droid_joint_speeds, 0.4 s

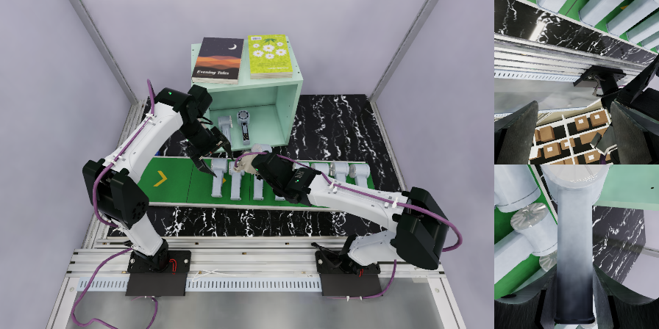R joints 55 83 55 -20 36 -34, 293 -90 166, 80 11 -59, 59 -33 74, 30. L joints -24 100 99 -85 23 -58, 247 94 227, -9 -39 -92, 57 -78 27, 68. Camera -117 8 853, 51 1 -86, 1 -100 -1

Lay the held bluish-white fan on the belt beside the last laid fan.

[0.31, -0.05, 0.16, -0.57, 0.22, -0.30, 1.00, -0.15, 0.25, 0.24, -0.04, 0.30, -0.35, 0.21]
